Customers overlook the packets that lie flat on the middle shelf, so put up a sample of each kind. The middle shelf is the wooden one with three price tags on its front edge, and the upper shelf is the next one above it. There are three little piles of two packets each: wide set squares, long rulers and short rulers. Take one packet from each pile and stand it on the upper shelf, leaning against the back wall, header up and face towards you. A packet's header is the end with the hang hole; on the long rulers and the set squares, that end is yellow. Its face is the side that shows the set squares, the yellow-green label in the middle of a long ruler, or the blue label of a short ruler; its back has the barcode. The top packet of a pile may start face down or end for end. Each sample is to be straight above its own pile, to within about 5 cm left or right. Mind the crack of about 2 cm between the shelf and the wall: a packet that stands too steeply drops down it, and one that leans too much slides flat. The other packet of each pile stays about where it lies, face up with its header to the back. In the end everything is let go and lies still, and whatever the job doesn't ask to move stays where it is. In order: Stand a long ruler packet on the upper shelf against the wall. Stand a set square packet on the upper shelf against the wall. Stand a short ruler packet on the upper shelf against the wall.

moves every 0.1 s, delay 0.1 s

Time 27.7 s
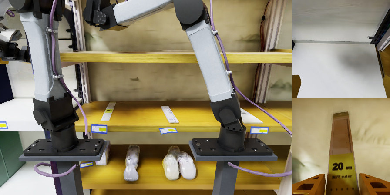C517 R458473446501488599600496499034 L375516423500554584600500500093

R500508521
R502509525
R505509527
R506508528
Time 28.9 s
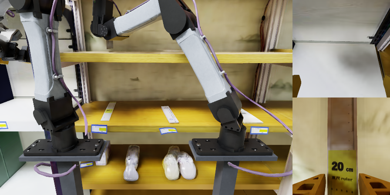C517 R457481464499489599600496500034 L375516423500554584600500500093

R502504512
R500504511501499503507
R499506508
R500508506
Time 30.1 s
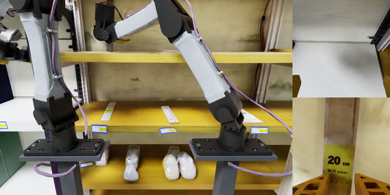C517 R457485469499489599600495500024 L375516423500554584600500500093

R502506501501500503500
R502506501501501503500
R502506501501501503500
R502505501501501503500
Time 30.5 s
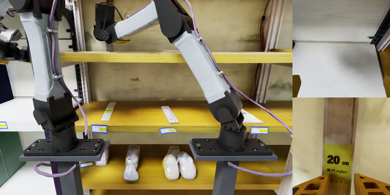C517 R457485469499489599600496501023 L375516423500554584600500500093

R502506500
R502506501
R502506501
R502506501
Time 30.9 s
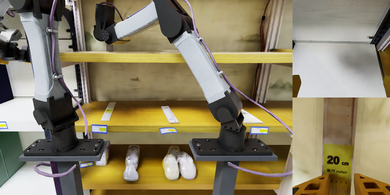C517 R457485469499488599600496501023 L375516423500554584600500500093

R502506501
R502506501
R502506501
R502506501
R501505500
R501504500
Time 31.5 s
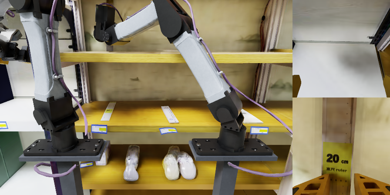C517 R457485469499488599600497500023 L375516423500554584600500500093

R501502500
hold
hold
hold
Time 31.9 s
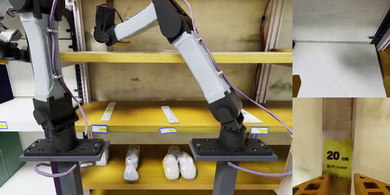C517 R457486470499488599600498500023 L375516423500554584600500500093

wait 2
R501500496 L497500494503497500500
R500498492 L493499489507495500500
R499496489 L489496481512491500500
R499492486 L486486475517488502500
R501484475501500501537 L485473472522486504500
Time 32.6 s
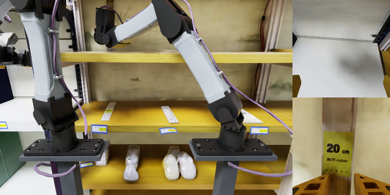C517 R457488470499489599600497500023 L373520419495552586600498507093

R501476462501500502537 L484465471524486506500
R508468452502499502520 L485459470525486507500
R518454447503499504500 L487456469525487507500
R522450459504500506500 L493462479519491506500
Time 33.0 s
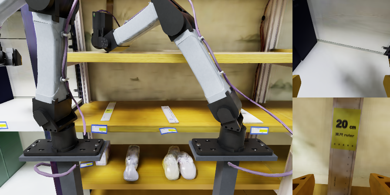C517 R456493462498493600600492502059 L367515408477534591597497525093

R534452471505501506533 L497460479518492506500
R541462478504501504533 L499460477518492506500
R540472481502500501517 L500465475516491505500
R542471484 L502462473516490505500
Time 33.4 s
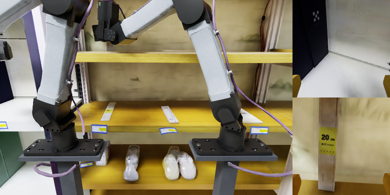C517 R464487454497491600600494502091 L365507399465518592593495537093

R547469488502499503500 L504460472516490505500
R545472491502498502500 L505463474514490505500
R543474491502497503500 L508464474515489505500
R541480491501495501500 L510465473515489504500
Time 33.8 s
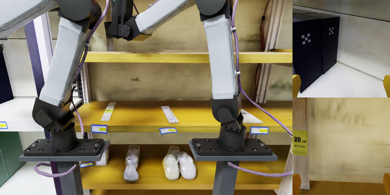C517 R478484452500491600600495500092 L365498391453504588588492547093

R536486491500495500500 L509469474514489503500
R537487491500495500500 L510467474515488504500
R538488490500494500500 L513468475516488504500
R534490490500494500500 L512472477515488504500
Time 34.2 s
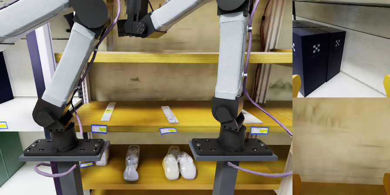C517 R491483451499492600600495500092 L368491383445492583583486554093

R537489489500494500500 L512470476517487505500
R537490489500494500500 L513469474519486506500
R533493489499495500500 L512472475518486506500
R534492488499495500500 L516469476519487508500
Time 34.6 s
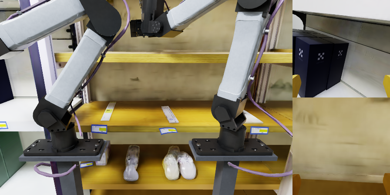C517 R504483450498493600600495502092 L373485377438480576578480559093

R532493487499494500500 L518468478519488509500
R532495487499494500500 L518471478519489508500
R520493489500495500500 L512476483515491507500
R514493489500495500500 L511479485514493507500
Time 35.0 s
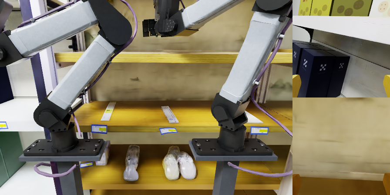C517 R516483448498494600600495502092 L378479373434467567575477562093

R511495490500495499500 L510482486513493506500
R515495489500496499500 L511484486513493506500
R515492489501496500500 L511483487512494507500
R511490489501496501500 L509485488511494506500
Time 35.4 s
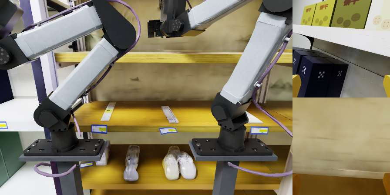C517 R520484447496495600600495503092 L382475371434459563574475562093

R509491490501496501500 L507487488510494505500
R508492490500497500500 L507488488509494504500
R509493490500497500500 L507489488509495505500
R509493490501497500500 L506490488509495504500
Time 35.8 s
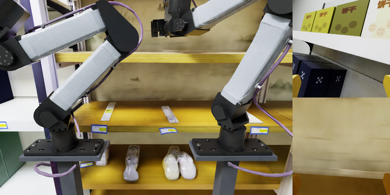C517 R523484447495495600600495504092 L384473370434454560574475562093

R507492490501497500500 L504492489509495504500
R504492491501497500500 L504492490507495503500
R501491491501497501500 L502493491506495503500
R501491492501497501500 L502494491506496502500
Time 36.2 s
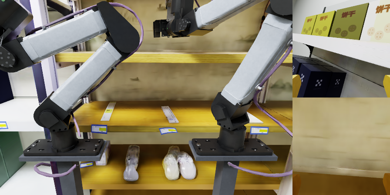C517 R525484446495495600600494505092 L385472370434452558574474562093

R502490491 L500495491506496502500
R502490491 L500495491506496502500
R502490491 L500495491505496502500
R502489491 L501495491505496502500
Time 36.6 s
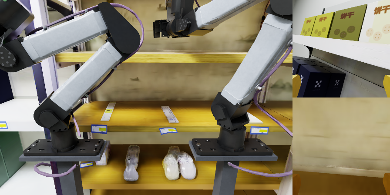C517 R525485446494496600600495506092 L386472370435451558574474562093

R502489492 L501495492505496502500
R502489492 L501495492505496502500
R502489491 L501495492505496502500
R502489491 L500496492505496502500
R502489492 L501495492505496502500
R502489492 L501495492505496502500
R502489492 L501495492505496502500
R502489492 L500496492505496501500
R502489491 L500496492505496501500
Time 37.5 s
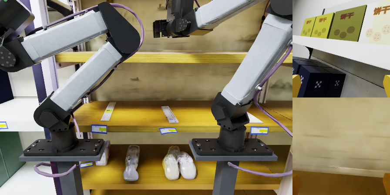C517 R525485446494496600600495506092 L386471369435450558574475562093

R502490493 L500497493505496501500
R501493495 L498498493505497500500
R500497498 L498498493504497500500
R500498498 L498498494504497500500
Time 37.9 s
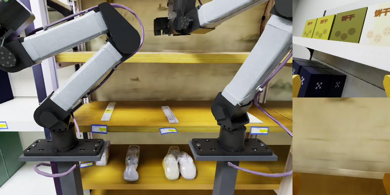C517 R526483445493495600600495507092 L386471369435449556574474562093

R500497498 L500498494504497501500
R500497498 L499498494504497501500
R500497498 L499499494504497500500
R500497498 L500497495503497501500
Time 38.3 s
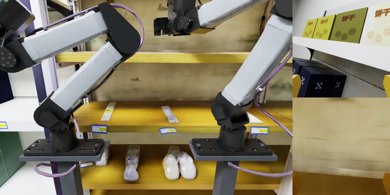C517 R525483445493495600600495507092 L386471369434449556574474562093

R500497498 L500497495503498501500
R515498495 L510492494508498505500
R530498492 L522485493513498509500
R534499491 L526482492514498511500
R532502489500499499500 L533476494515499515500
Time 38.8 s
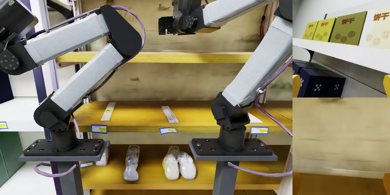C517 R532481443495493600600496505092 L389470368436445553574473562093

R528507489498498498500 L536476495516500517500
R525510491497498498500 L531481495515501514500
R527509490498498499500 L534481495515502515500
R528509489498497499500 L536480496515503516500
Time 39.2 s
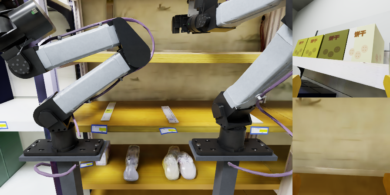C517 R545481440498492600600496502092 L400464369447430548579480558093

R526510489498497499500 L534484497514503515500
R525509487498497499500 L537485499513504516500
R524510486498497499500 L538486500512503516500
R522511488497497500500 L534489500510502515500
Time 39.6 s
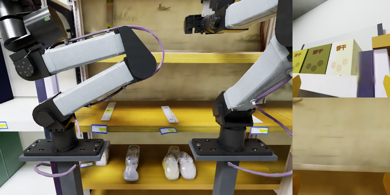C517 R557482435501492600600495499092 L412459371464418544587488548093

R523511487497498500500 L532491501507501514500
R524512485497497500500 L529495503505500513500
R521512486497498500500 L525496504504499511500
R521512484497498501500 L526498507502499511500
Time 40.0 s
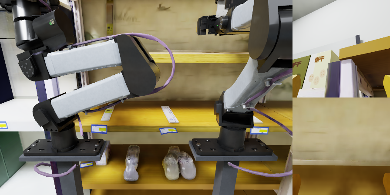C517 R569483430505493600600495495092 L426456374484411542592501539093

R521512483497498501500 L522500509499497510500
R518511485498498501500 L513502510498496507500
R519511484497499501500 L512503513496496506500
R519511482497498501500 L514504517494497507500
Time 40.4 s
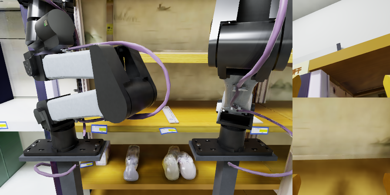C517 R579485423510494599599496490092 L437455375501409541594515531093

R517510485497498501500 L512503516494497506500
R518511482497499501500 L514503517493496508500
R517512481497499501500 L518503520491497510500
R515511483497499501500 L519501516492499509500
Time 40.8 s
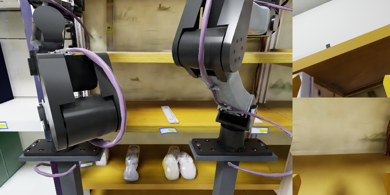C517 R588487416514495599599495485092 L445457378512410543594525525093

R516511481497500502500 L522501516490500511500
R517511479497499502500 L524503519488501512500
R516511481497500502500 L522504518488502511500
R517512479497501502500 L523507520486503510500
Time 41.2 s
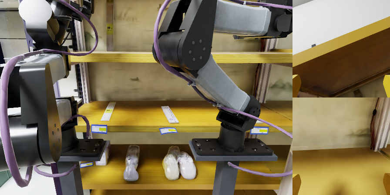C517 R595488409520496598598495480092 L451457381523414546592534518093

R518513479497500502500 L521509520484503510500
R519514479497500502500 L520508518485504509500
R521517477497501502500 L516510518483502508500
R519518476497500500500 L517514518482503508500
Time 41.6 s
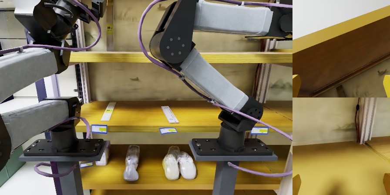C517 R603490400527499596596498473092 L460459385537424553589545502093

R517515478498500498500 L516513514483504507500
R517519479498500497500 L513515513483503506500
R517523479498500496500 L511516513482503505500
R516522480498500496500 L509514509484502504500
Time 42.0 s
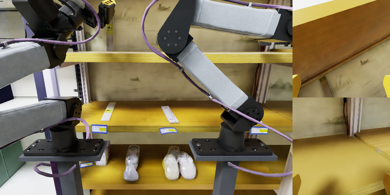C517 R610496391532501595595500468092 L467464389548437561585551486093

R515526482497500496500 L509515507483502504500
R513531485497499495500 L510516506483503505500
R511531488497499495500 L507514505485502505500
R510537492498498496500 L507517504485501506500
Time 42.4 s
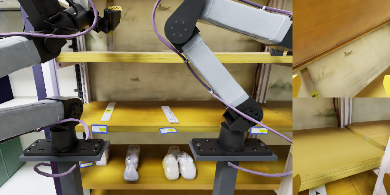C517 R616504385535503594594500465092 L472469391557451566580552470093

R508539495497498494500 L510519502483503506500
R506535497497498494500 L510517500485503506500
R504536501496498493500 L508518500485502507500
R502538504495497493500 L508522501484502508500
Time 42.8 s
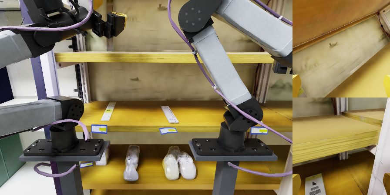C517 R619516383535505594594502465092 L477475390565465568574551455093

R500537506496497494500 L507520501486502507500
R498538509495497495500 L509521499485502508500
R496540514494496495500 L509522496485503509500
R496536515494497495500 L508517494487503508500
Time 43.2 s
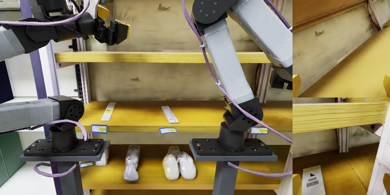C517 R618528384532507594595500467092 L481483389572482567566549442093

R495538517492497496500 L504519495486502508500
R494538519491496495500 L504520494485502508500
R495534518491496495500 L505518493486503506500
R493537520491495496500 L505518490485503506500
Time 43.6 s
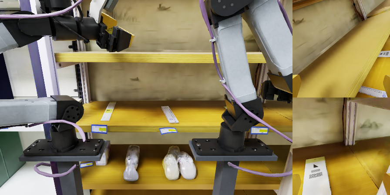C517 R615538389527512596596499473092 L485491385578498562556546431093

R492537522490495496500 L503520489484503506500
R492534522490495496500 L502515489486502505500
R492533524489494496500 L500517490485501506500
R493532527488494495500 L499519489484501507500
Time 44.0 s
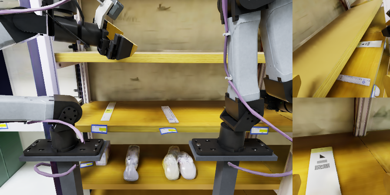C517 R612548396520519596598498480092 L488499380583514554545540420093

R493530525489494496500 L499517490486501506500
R494529527488494495500 L499522490485500507500
R495528529488494494500 L500527489483499508500
R497524527489495494500 L500523491485498506500
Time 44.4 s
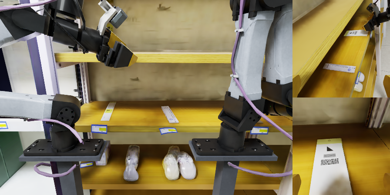C517 R607557404510529595599498490092 L489507376584530546537531412093

R503519523491496494500 L500526496486496506500
R507513519493498493500 L499527501488493506500
R506512519494498493500 L501529501489494507500
R504511517494498494500 L502530501490495507500
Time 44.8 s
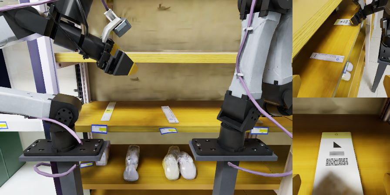C517 R605563411505538593600496496092 L490515373581542541535522409093

R505508512496499495500 L502520501493496504500
R506506510497500495500 L501515502495496503500
R505506508497500496500 L502513502496496502500
R503507509497499497500 L502514503496496502500
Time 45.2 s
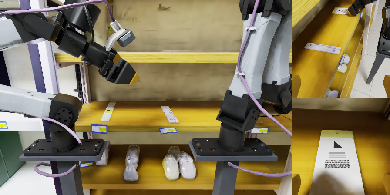C517 R605565414505541591600494497092 L490521373578549540536517408093

R504506509497499497500 L502514503496496502500
R503506509497499497500 L502511503497496501500
R503506508497499497500 L503509503497497501500
R502507508497499498500 L503509503498497501500
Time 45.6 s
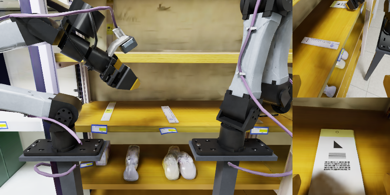C517 R605566415505543590600492498092 L491526373575553539537515408093

R503507507498499498500 L504507503498497500500
R502506506 L503504503
R502504506 L503500503
R503502506499499497500 L504497503
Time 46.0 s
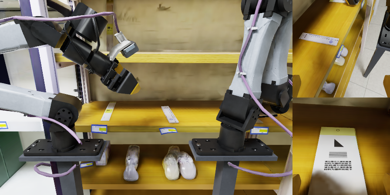C517 R605567416505544590600493498092 L491528373574556539537515408093

R503502506499499497500 L504497503
R503502505 L504497503
R503502505 L504497503
R502502505 L504497503
R502502505 L503497503
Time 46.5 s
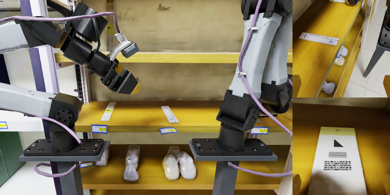C517 R605567416505544590600493498092 L491528373574556539537514408093

R502502505 L502497502
R502502505 L501498502
R502502505 L501498501
R503501505 L501499501
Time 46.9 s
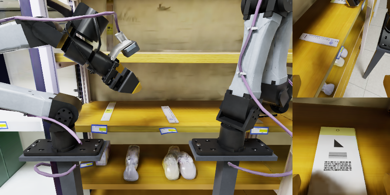C517 R605568416505544589600492499092 L491528373574555539538513409093

R503501503
R502500502
hold
hold
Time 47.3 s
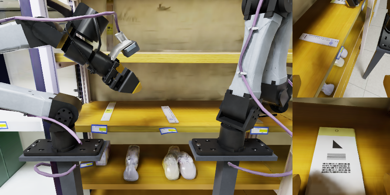C517 R606568417505545589600492499092 L491528373574555539539513409093

hold
R500503500
R500506498499500500500
R499507498
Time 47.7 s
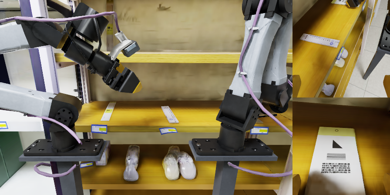C517 R606568417505545589600491499092 L492528373574554540539513409093

R499507498498500501500
R498507497498500502500
R497508497498500502500
R497509497498500503500
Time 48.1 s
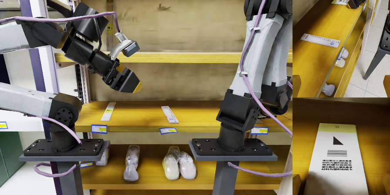C517 R605570417504546589600492499092 L491528374574554540540513409093

R497510497498500503500
R497508497498500503500
R497507497498500503500
R497508497498500503500
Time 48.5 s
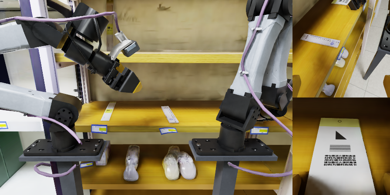C517 R604572416503548588600495499092 L491528374574554540540513409093

R500500500500500500500
hold
hold
hold
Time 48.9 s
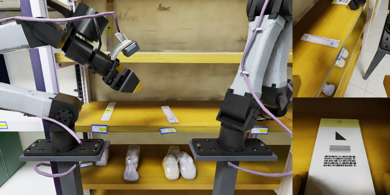C517 R605572416503547588600495499092 L491528374574554540540513409093

R499502499
R498504498499500501500
R498504498
R498504498
R498504498499500502495
R498504498499500502495
R498504498499500502493
R498504499499500502493
R498504498499500502493
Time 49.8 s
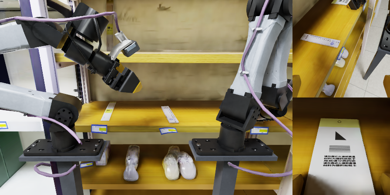C517 R605572416503547588600495499084 L491528374574554540540513409093

R498503498499500501493
R499503498499500501493
R499503498499500501493
R499503499499500501493
